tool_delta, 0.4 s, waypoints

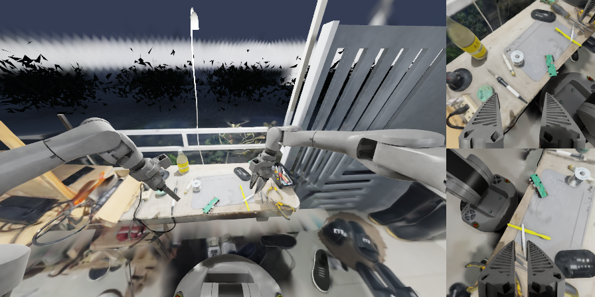R 176 582 472, -22 97 -14, -50 1 87, 31. L -267 530 414, 20 95 24, 76 0 -65, 119. Base. Camera 666, 0 54 84, 100 0 0

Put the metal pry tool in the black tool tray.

R507508498501500494501 L500500500
